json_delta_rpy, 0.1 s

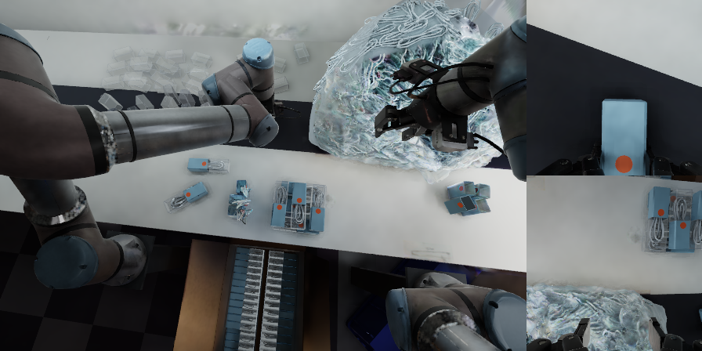R 375 -251 256, 11 14 -98, -1 99 14, 62. L 523 81 19, 0 1 -100, -32 95 1, 42. Camera 84 -8 754, 30 9 -95, 12 -99 -6

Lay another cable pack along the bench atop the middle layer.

{"left": {"position": {"x": 0.1, "y": 0.1, "z": 11.1}, "grip": 0.33}}
